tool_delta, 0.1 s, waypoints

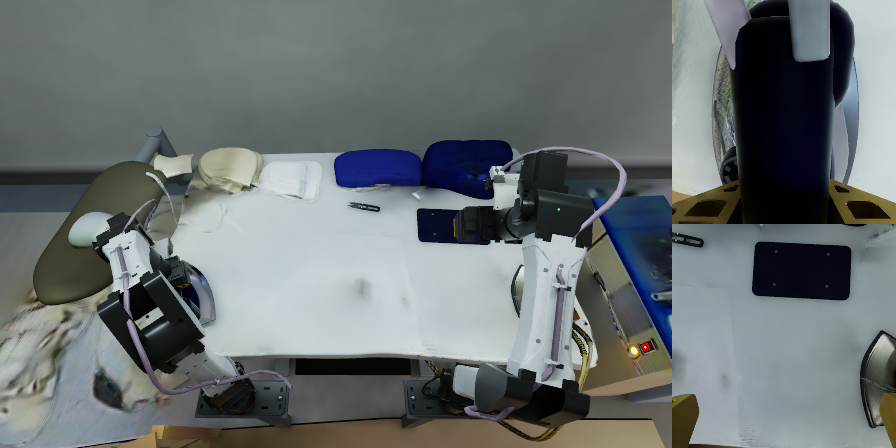R 292 619 384, 0 88 47, 100 0 0, 94. L -417 828 353, 1 100 3, 92 -2 38, 33. Camera 926, -2 84 54, 100 2 0

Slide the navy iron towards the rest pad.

R500500500 L523497461502515500468
